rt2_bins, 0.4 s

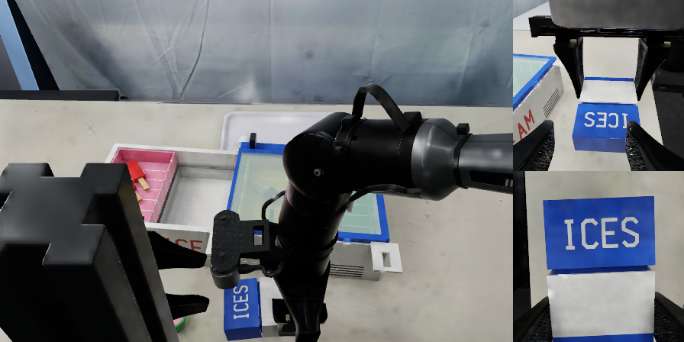R 139 -72 130, 2 13 -99, 100 8 3, 63. L 142 30 159, 17 -95 -25, -99 -15 -6, 50. Camera -157 -48 592, 75 2 -66, 3 -100 0

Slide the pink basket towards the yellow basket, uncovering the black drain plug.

0 134 114 112 128 130 98 199 163 135 134 137 116 155 200
